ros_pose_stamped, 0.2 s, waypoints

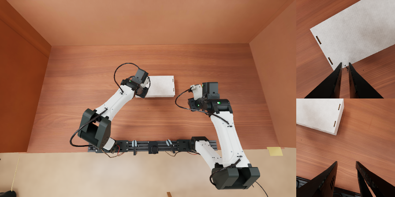R 241 -232 149, 34 10 -94, 27 -96 0, 43. L 334 68 90, 27 -14 -95, -46 -89 -1, 14. Camera 39 25 878, 30 0 -95, -1 -100 0
right_pose: {position: {x: 0.2415, y: -0.2315, z: 0.1493}, orientation: {x: -0.975, y: -0.136, z: -0.176, w: 0.024}}
right_gripper: {position: 0.0435}
left_pose: {position: {x: 0.3340, y: 0.0680, z: 0.0898}, orientation: {x: 0.960, y: -0.235, z: 0.151, w: 0.033}}
left_gripper: {position: 0.0144}

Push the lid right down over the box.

right_pose: {position: {x: 0.2415, y: -0.2314, z: 0.1494}, orientation: {x: -0.975, y: -0.136, z: -0.176, w: 0.024}}
right_gripper: {position: 0.0430}
left_pose: {position: {x: 0.3181, y: 0.1040, z: 0.1234}, orientation: {x: 0.959, y: -0.212, z: 0.184, w: 0.040}}
left_gripper: {position: 0.0170}
